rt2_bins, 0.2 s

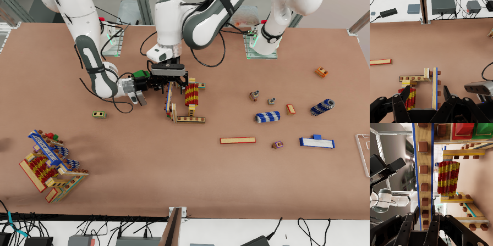R 352 -59 174, -20 98 0, -1 0 -100, 32. L 458 -36 235, 47 1 -88, -4 -100 -3, 80. Camera 839 24 935, -32 0 -95, -1 100 0

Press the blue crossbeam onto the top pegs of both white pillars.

0 128 128 128 128 128 128 254 134 128 124 128 126 128 22
